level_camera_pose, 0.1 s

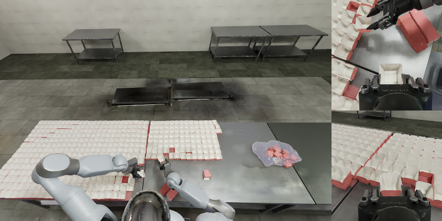R -62 1208 562, -29 58 76, 93 0 36, 51. L -222 1135 419, 31 94 12, 35 1 -94, 51. Camera 1322, -2 72 70, 100 2 0
R484802391471558576593500536051 L445784355531594512535501406051

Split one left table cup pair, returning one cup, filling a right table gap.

R488802397484557581598500520049 L433788342533594507520500402048
